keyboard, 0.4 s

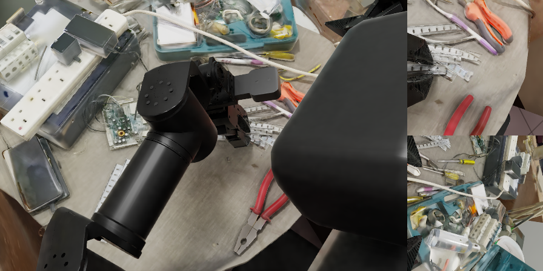R 234 640 587, -79 57 22, 25 -3 97, 95. L 89 787 377, 43 90 5, -1 6 -100, 15. Camera 821, 0 90 43, 100 0 0

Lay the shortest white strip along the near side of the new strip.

L> a38 r13 s22 k1 q15 x15
